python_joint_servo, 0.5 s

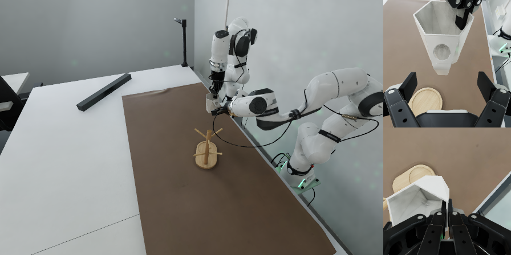R joints 16 -2 28 -94 1 93 101, 383 -4 335, 2 2 -100, -83 -56 -2, 4. L joints -34 -28 7 -138 -55 124 87, 399 88 308, 4 -80 -60, -99 -9 6, 88. Camera 840 846 953, -25 -70 -67, -94 34 0
right.servo_j([0.279, -0.036, 0.497, -1.645, 0.022, 1.631, 1.766])
right.gripper.move(0.004)
left.servo_j([-0.586, -0.487, 0.126, -2.402, -0.951, 2.161, 1.516])
left.gripper.move(0.088)

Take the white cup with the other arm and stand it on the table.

right.gripper.move(0.000)
left.servo_j([-0.606, -0.440, 0.125, -2.384, -0.982, 2.182, 1.560])
